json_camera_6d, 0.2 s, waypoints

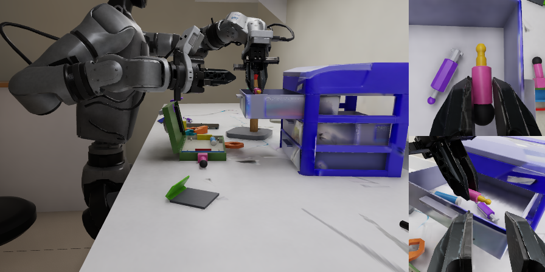R 46 -116 609, 87 -5 49, 49 7 -87, 23. L 118 -106 674, -3 88 -46, -100 -3 1, 14. Camera 208, 0 -98 -21
{"right": {"position": [0.046, -0.116, 0.609], "rotation": [-0.006, -0.996, -0.086, 0.488, 0.072, -0.870], "gripper": 0.023}, "left": {"position": [0.118, -0.106, 0.674], "rotation": [0.008, -0.464, -0.886, -0.999, -0.034, 0.009], "gripper": 0.014}}

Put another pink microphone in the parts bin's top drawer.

{"right": {"position": [0.042, -0.096, 0.633], "rotation": [0.021, -0.990, -0.141, 0.478, 0.134, -0.868], "gripper": 0.023}, "left": {"position": [0.120, -0.095, 0.676], "rotation": [-0.010, -0.467, -0.884, -1.000, -0.009, 0.016], "gripper": 0.000}}
